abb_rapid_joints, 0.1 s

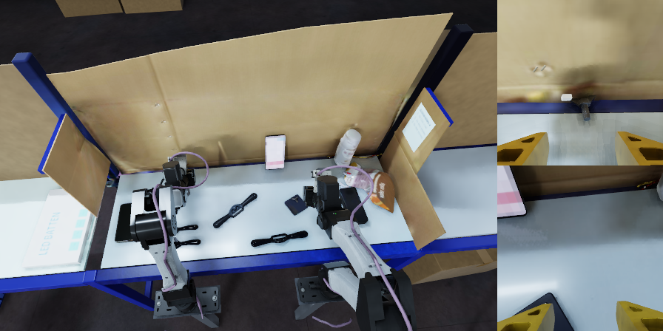R joints 3 58 27 -9 6 5, 307 -230 116, 78 -6 -62, -7 -100 0, 37. L joints 4 110 48 27 4 2, 475 256 36, 82 0 -57, 0 -100 0, 40. Camera -158 28 970, 57 -3 -82, -8 -100 -2
T_ROB_R: MoveAbsJ [3.2,57.5,27.4,-8.6,5.7,4.5], vmax, fine, tool0;
T_ROB_R: g_MoveTo 37.3;
T_ROB_L: MoveAbsJ [4.4,110.2,48.4,27.0,3.7,2.4], vmax, fine, tool0;
T_ROB_L: g_MoveTo 40.1;

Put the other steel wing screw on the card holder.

T_ROB_R: MoveAbsJ [-4.5,54.4,34.3,-21.4,3.1,3.3], vmax, fine, tool0;
T_ROB_R: g_MoveTo 37.9;
T_ROB_L: MoveAbsJ [4.0,116.3,52.1,31.1,3.7,2.4], vmax, fine, tool0;
T_ROB_L: g_MoveTo 37.2;
